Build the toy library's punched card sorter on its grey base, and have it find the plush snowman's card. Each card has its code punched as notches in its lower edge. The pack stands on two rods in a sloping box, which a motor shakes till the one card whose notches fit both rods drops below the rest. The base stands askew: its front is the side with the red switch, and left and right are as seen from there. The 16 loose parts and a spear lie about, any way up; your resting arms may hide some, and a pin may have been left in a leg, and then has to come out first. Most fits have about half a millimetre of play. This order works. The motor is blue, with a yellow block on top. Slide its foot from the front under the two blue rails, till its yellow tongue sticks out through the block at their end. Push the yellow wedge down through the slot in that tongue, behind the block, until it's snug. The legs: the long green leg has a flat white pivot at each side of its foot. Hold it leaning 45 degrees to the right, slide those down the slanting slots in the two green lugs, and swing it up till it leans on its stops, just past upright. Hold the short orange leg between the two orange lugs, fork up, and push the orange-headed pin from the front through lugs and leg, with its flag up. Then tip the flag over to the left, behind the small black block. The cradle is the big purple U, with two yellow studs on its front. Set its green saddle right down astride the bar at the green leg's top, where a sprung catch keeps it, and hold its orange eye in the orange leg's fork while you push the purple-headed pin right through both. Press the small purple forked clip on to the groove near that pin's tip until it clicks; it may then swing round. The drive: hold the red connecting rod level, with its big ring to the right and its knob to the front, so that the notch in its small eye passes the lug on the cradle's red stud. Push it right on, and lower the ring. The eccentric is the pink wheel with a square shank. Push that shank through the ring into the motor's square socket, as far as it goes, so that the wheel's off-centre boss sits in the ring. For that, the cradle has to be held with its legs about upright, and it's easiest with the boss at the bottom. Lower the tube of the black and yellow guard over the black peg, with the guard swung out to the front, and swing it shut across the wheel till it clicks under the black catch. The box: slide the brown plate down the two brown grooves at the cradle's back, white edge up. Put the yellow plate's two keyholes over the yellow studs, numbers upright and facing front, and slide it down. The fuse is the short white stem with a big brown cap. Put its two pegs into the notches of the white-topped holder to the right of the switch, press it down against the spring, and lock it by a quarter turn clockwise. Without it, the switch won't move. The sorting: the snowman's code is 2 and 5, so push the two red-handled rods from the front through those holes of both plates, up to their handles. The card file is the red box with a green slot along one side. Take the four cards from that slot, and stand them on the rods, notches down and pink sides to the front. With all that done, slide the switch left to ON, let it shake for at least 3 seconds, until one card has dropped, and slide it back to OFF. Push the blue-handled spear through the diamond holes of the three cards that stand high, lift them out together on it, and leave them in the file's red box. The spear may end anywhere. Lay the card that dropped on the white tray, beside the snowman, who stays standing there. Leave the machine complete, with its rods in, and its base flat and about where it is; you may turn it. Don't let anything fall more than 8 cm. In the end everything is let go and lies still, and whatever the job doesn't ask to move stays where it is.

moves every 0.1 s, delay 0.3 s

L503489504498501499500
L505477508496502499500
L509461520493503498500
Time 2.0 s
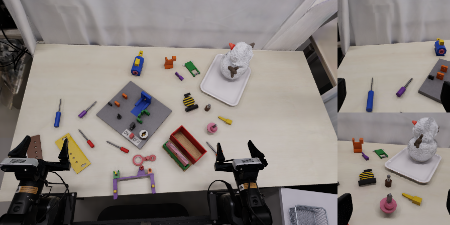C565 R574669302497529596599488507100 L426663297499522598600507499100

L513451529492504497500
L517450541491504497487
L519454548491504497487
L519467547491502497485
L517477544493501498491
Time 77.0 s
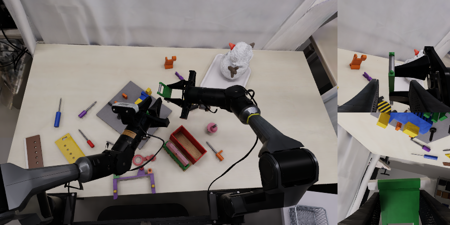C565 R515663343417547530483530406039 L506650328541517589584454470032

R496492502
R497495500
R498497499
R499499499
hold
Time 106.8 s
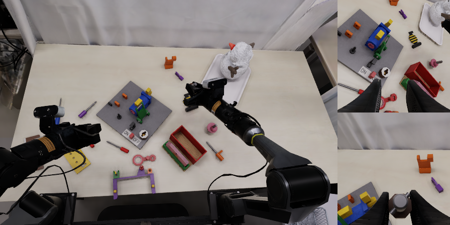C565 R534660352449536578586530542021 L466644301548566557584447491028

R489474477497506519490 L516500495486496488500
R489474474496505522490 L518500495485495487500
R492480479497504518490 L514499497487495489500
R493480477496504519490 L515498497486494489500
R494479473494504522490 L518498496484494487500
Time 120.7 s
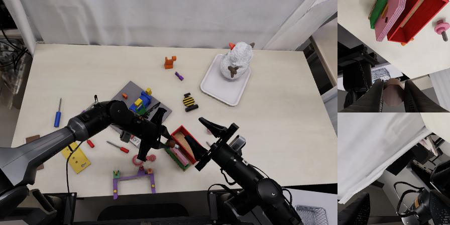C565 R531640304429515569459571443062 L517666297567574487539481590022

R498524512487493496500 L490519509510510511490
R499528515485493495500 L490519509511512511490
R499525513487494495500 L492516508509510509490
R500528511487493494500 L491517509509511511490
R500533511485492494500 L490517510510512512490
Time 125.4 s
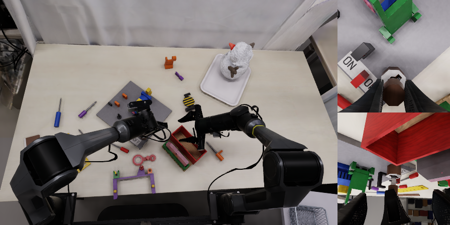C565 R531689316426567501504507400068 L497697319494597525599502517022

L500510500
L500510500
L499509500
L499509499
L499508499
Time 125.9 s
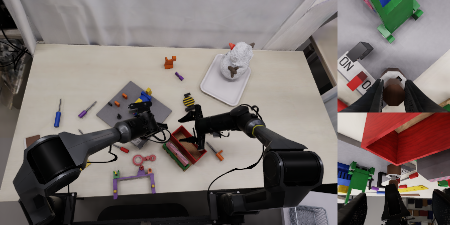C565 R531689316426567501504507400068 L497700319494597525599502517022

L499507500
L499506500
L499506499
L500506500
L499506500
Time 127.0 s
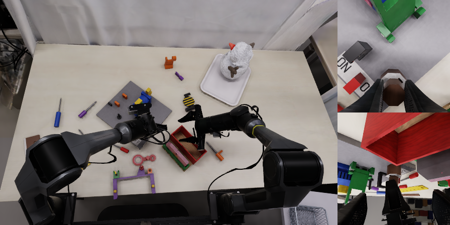C565 R531689316426567501504507400068 L497702319494597525598501517022

hold
L500500500499504500490
L500500501499507500490
L501500500500514500490
L501500500500518500490
L501500500500522499490
L501500500500524499490
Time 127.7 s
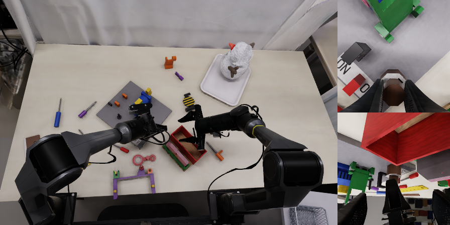C565 R531689316426567501504507400068 L497702319495597525599502511022

L501500500500524499490
L501500500500524500490
L501500500500524500490
L501500500500525500490
L501500500501525500490
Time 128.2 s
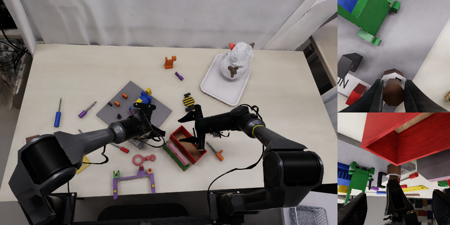C565 R531689316426567501504507400068 L497702319504597525598501479022

L501500500501525500490
L501500500501524500490
L501500500500524500490
L501500500500524500490
L501500499500525500490
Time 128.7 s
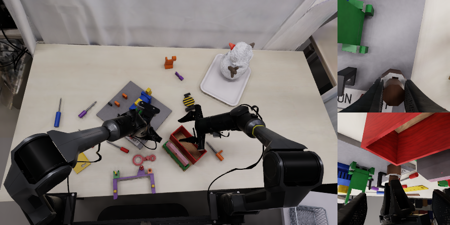C565 R531689316426567501504507400068 L498702318512597522585501447022

L501500499501525500490
L500500499501525500490
L500500499500525500490
L500500499500525500490
L500500499500525500490
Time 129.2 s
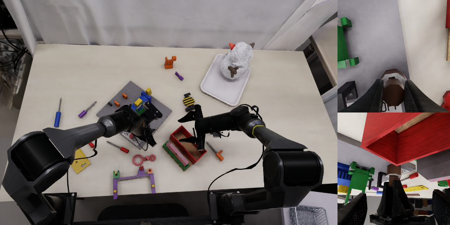C565 R531689316426567501504507400068 L498702318520597516559501420022

L500500499500525501490
L500500499500524501490
L500500498499523501490
L500500499499519500490
L500500499499516500490
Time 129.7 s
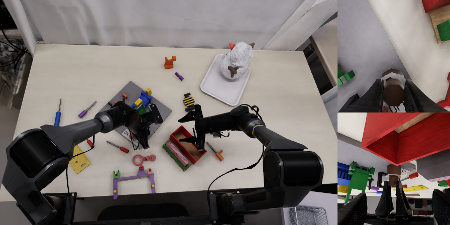C565 R531689316426567501504507400068 L498702318524597509532501405022

L500500499499510500490
L500500499499506500490
hold
hold
hold
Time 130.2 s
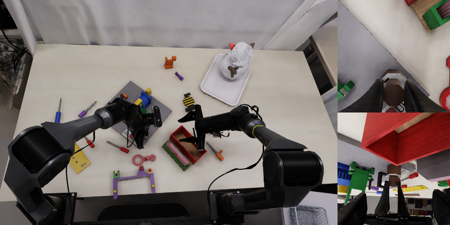C565 R531689316426567501504507400068 L498702318525597505514501401022

L500500500499501500520
L500500500499501500520
L500500500500501500516
L501496500
L502494500
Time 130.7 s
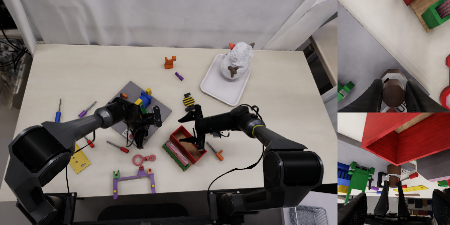C565 R531689316426567501504507400068 L498703317524597503512500401039

L502494500
L501495500
L501496501
L501497501
hold
hold
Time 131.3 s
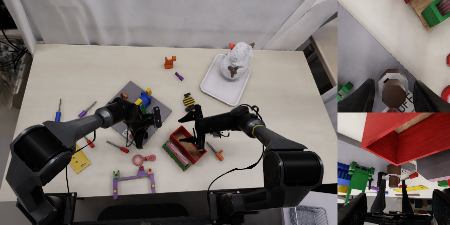C565 R531689316426567501504507400068 L498703318525597503512500401041

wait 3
R502500499502498499500 L496490500500499501500
R503501497504496498500 L492480500
R505501496506494497500 L487469501501497501500
R506501496507493496500 L483463502503495500500
R506500497507493496500 L483466503503494499500
R508500496509491495500 L481466503505490498500
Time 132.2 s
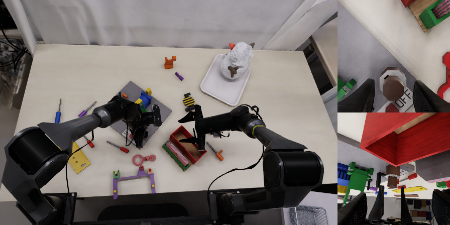C565 R531689315427568500508510401068 L496695318526597505514501401041

R509501495511489495500 L478467503506487497500
R510501495511489495500 L477470503506487497500
R511501495512488494500 L475471502506486496500
R512501495513487493500 L474471500507485495500
R511501495512488494500 L476475500506486495500
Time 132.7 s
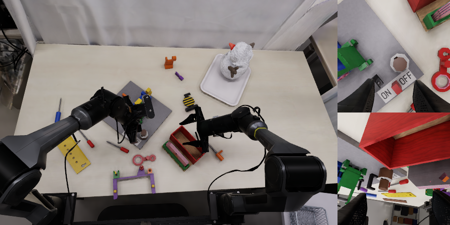C565 R534689313431572499522520404068 L489679319529594517529508404041

R512501495512487493500 L476474500507486494500
R513501495513486493500 L474473500508485493500
R511501496512488494500 L477478500507486494500
R512501496512487493492 L476477498507485494500
R513501495513486492492 L473476497508484493500
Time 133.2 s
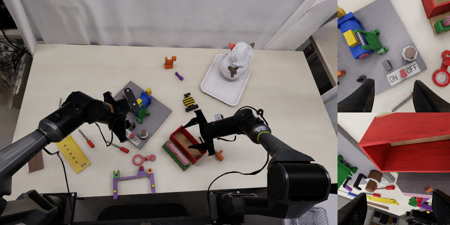C565 R538689310436577499538530413068 L481667317532590530546513412041

R511501497511488493500 L477480498506487494500
R513502496511486493495 L476480496507487492500
R514502496513485492500 L473479494508485491500
R512501497511488494500 L478484495507488493500
R513502497511486493500 L477483494507486492500
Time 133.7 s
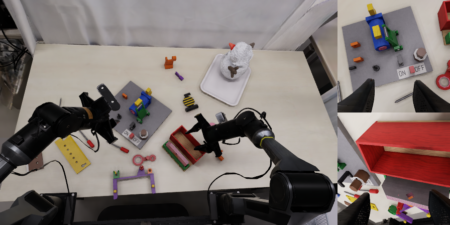C565 R542690308443582499557539428058 L470656314534582546565515425041

R515502497512484492500 L473482492508485490500
R512501499510487493500 L479487495507488493500
R514501498511486493492 L478487494508488492500
R515502498512484492492 L475485491509486490500
R518502497513481490492 L471484487510484488500
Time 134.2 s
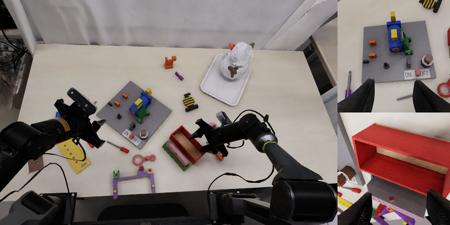C565 R546690305449586499572542444057 L462648310534573559578512439041

R519503497514480489495 L471485487510484487500
R520503497514479489491 L476489490509486489500
R520504498513479489493 L480492492507489490500
R520504499513478489493 L488495497505493494500
R520504500513478489495 L495498501503497498500
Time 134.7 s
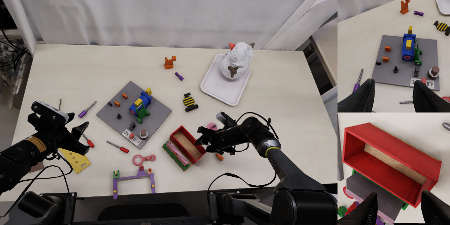C565 R552691303459591501587540470042 L451642304532560574590505457041

R520506501512478489494 L500500503
R520507502512478488500 L500500503
R520508504511478488500 L500501503
R520509505511477488500 L500501503
R519511506510477489500 L500500503
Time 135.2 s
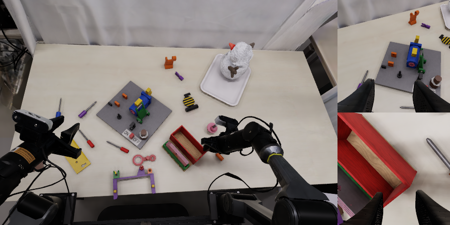C565 R560694301471596504596529506032 L448640302530555578593502463041

R518513506510477489500 L500500502
R516514507509478490500
R514514507507480491500
R511512506505483492500
R510511506504486493500
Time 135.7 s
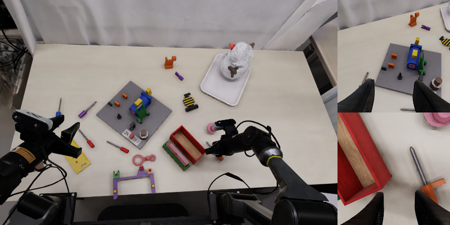C565 R566698302481598509593515535032 L448640303530554579593503463041

R508510505504488494500
R507509505504488495500
R506507504503490496500
R505507504503490496500
R506507504503490496500
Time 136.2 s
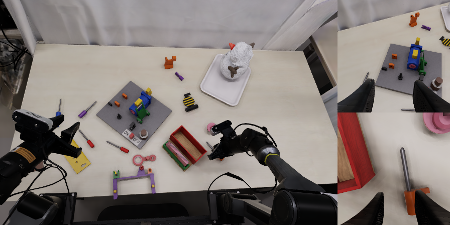C565 R570703303487599511585506552032 L448640303530554579593503463041

R505506504503492497500
R504503504502495498500
R502502503
R502501503
R502501503
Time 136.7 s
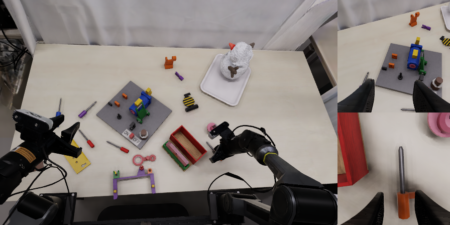C565 R571705303489599512579501561032 L448640303530554578593503463041

R502501503
R501500503
R501500502
hold
hold
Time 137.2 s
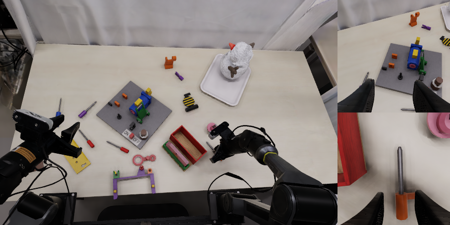C565 R571705303489599512579501562032 L448640303530554578593503463041

R499508503500500501500
R499515504499500502500
R498517504
R497515503499502502500
R497513503500502502500
R497511502
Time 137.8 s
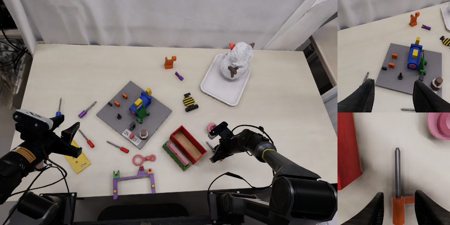C565 R572709305489599512577501563032 L448640303530554578593503463041

R497509501
R497508500
R496508500
R496508500
R496507500
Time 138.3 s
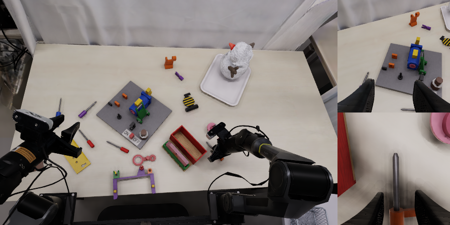C565 R571714306488599512578502563032 L448640303530554578593503463041

R496505499
R496502498
R496501498
R496501498
R497500498
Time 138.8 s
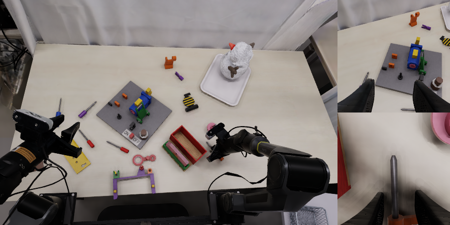C565 R571716306488599512579502562032 L448640303530554578593503463041

R497500498
R497500499
R498500499
hold
hold
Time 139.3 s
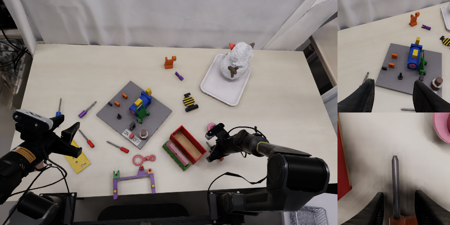C565 R570716306488599512579502562032 L448640303530554578593503463041

hold
R500500499499500501468
R500500500499500500468
R500500500500500500483
R500500500500500500495
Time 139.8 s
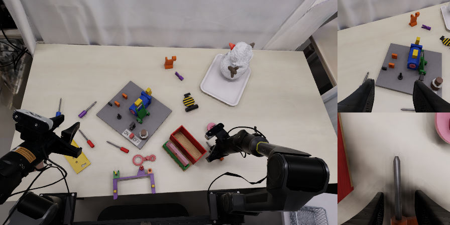C565 R570716306488599512579502561017 L448640303530554578593503463041

R500500500500500500495
R500500500500500500495
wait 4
R500488501 L500502500498498498500
R500476501 L500504500496497496500
R495466508501507502495 L501506500494496494500
R490463516502514505495 L501507499494496493500
R485466522502520508495 L501510498491493490500
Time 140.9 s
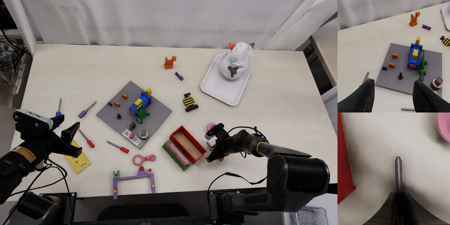C565 R570714305487599511579504561006 L448641303530555578593501464041

R481470524502522509495 L501513498488490487500
R478473524501522511495 L501515498486488484500
R475474523500523512495 L501516497485487483500
R472476523499523513495 L501516497484487483500
R470477523498523513495 L502516497484486482500
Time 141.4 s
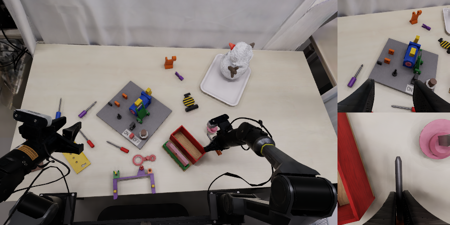C565 R564702311481597514591512540006 L449644303530559575595486474041

R468478522496522514495 L502516497484486482500
R466480521494521514495 L502515496485486482500
R464483518492521515495 L503514496485486483500
R462485517492520515495 L503514496485486483500
R460486516490520514495 L503513496485485483500
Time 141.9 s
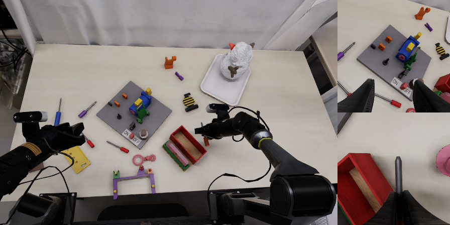C565 R551694320468593516595531506006 L449650303531566568591458499041

R459486516490519514495 L503513496485486483500
R459487514488519514495 L503512496485486483500
R458487513488518514495 L503512496485486483500
R457488511487518514495 L504511496485485483500
R456488510486518513495 L504510496485485483500
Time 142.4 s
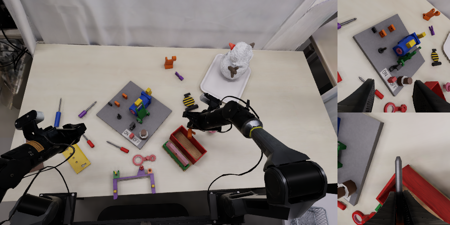C565 R537690324457589512587545478006 L450655302533571562579443523041

R455488508485517513495 L504510496486485483500
R454488506484516512495 L504510496486485483500
R454488504483516512495 L505509496486485483500
R454489503483516512495 L505508496485485483500
R454489501482515511495 L505507497485485483500
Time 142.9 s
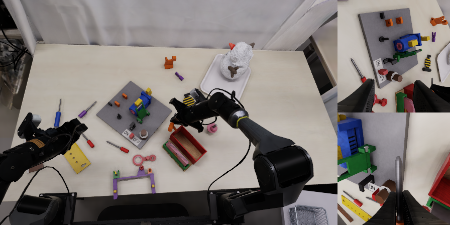C565 R520687327445583506570549448006 L451658302537573557557434549041

R454489500481514511495 L505507497486486484500
R453489497480514510495 L505507497486486484500
R453489496480514510495 L505507496486485483500
R453489494480513509495 L505506497486485483500
R454488493479512509495 L506505497486485483500
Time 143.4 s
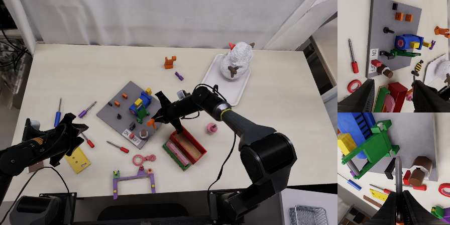C565 R502686326435576497550540423006 L452661302542574552530434569041

R454488490479512508495 L506504498486485483500
R454488489478512508495 L506504498485485483500
R454489487477511507495 L505503498485485483496
R455489486477510507495 L506503498486485483500
R469490490484507505495 L505502497490490488500
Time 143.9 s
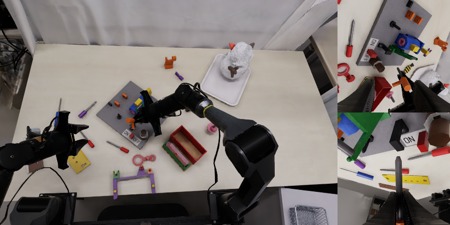C565 R482684322427567487531515406006 L453663302547573549496446584040

R473490490486506504495 L505501498490490487500
R474489491486505504495 L504501499490490487500
R477490492488504504495 L504501498491492489500
R479490492490504504495 L505501498490490487500
R481491492491503503495 L505501499489489486500
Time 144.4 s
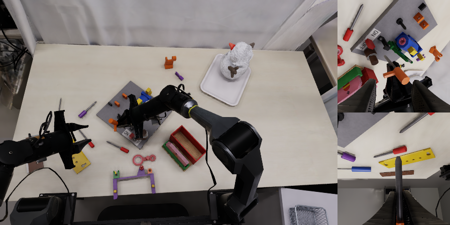C565 R471683317423560480521493402006 L454664303551571548474459588037

R486491495493502503495 L505500498491491488500
R491491497496501502495 L505499499490491487500
R494492499 L505499499489489486500
R495492500 L505500500487487483500
R496492499 L505499501486486482500
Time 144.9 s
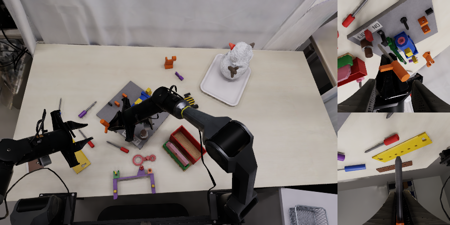C565 R466683315422557476518484403006 L454664304554569549458472586037

R496493499 L505498501486486482500
R497494499 L505497502486485481500
R498495500 L505497502487485481500
R499496500 L504497502487486481500
R499497500 L504497502487487481500
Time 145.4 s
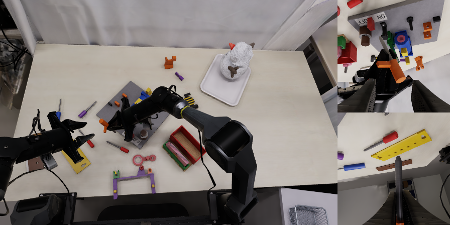C565 R465682314421557476518484403006 L454664306558565549438496578037

L504496503487487482500
L504496502489489484500
L503496501491491486500
L503496500493493488500
L504496500494494489500
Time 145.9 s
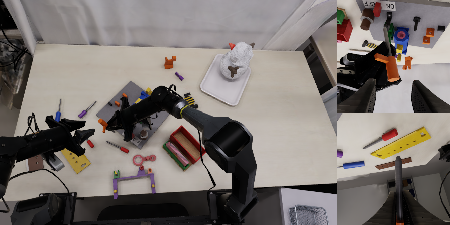C565 R465681314421556476518484403006 L454663308562559552425524561037

L504497499495497492500
L504497498497499494500
L504498498498500496500
L505497498499500496500
L505498497499501497500
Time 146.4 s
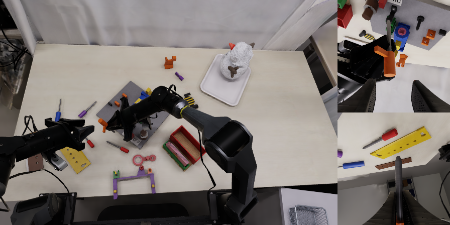C565 R465681314421556476518484403006 L454663309562557554423533555037

L504498497499500497500
L503498498499500497500
L503498498
L502499499
hold
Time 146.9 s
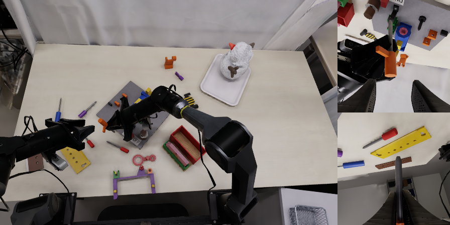C565 R465681314421556476518484403006 L455663309564556553424535554037

hold
hold
L507505504500501498500
L513509508500500497500
L514510510501500497500
L511510511
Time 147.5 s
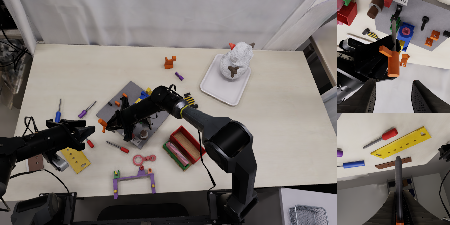C565 R465681314421556476518484403006 L456663309566554553425538554037

L509509510501499499500
L507508509
L505507507
L504506506501499500500
L505506506
